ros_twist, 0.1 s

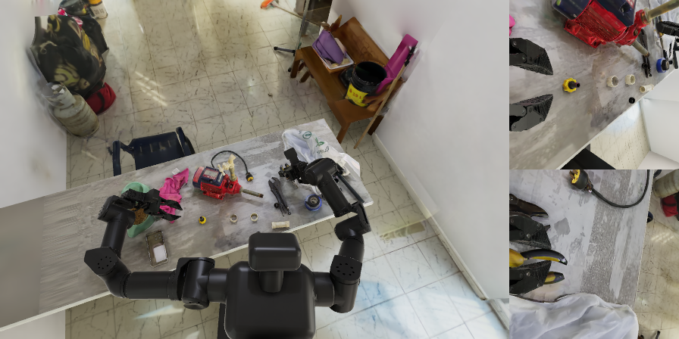R 614 -87 62, 49 32 -81, 55 -84 0, 19. L 346 420 102, 0 -71 -71, -100 0 0, 32. Camera -86 39 1337, 48 2 -88, 3 -100 -1

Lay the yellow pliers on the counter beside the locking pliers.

right_twist: {linear: {x: -0.193, y: -0.075, z: -0.107}, angular: {x: -0.08, y: 0.13, z: -0.13}}
right_gripper: {position: 0.000}
left_twist: {linear: {x: 0.000, y: 0.000, z: 0.000}, angular: {x: 0.00, y: 0.00, z: 0.00}}
left_gripper: {position: 0.032}
